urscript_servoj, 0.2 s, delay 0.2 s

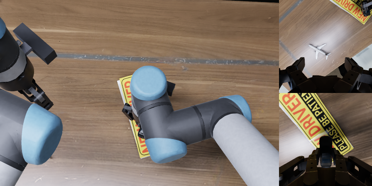R joints -163 -92 132 -130 -90 37, 329 -12 92, 0 0 -100, -36 -93 0, 27. L joints -205 -118 116 -90 -90 17, 329 248 307, 2 -2 -100, -66 -75 0, 85. Camera 37 2 1025, 38 1 -92, 1 -100 0
servoj([-2.8501, -1.6075, 2.3073, -2.2691, -1.5713, 0.6534]) # right
rq_move(173) # right
servoj([-3.5707, -2.0543, 2.0322, -1.5744, -1.5739, 0.2939]) # left
rq_move(0) # left

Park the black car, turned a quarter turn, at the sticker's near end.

servoj([-2.8375, -1.8605, 2.5981, -2.3057, -1.5722, 0.1675]) # right
rq_move(255) # right
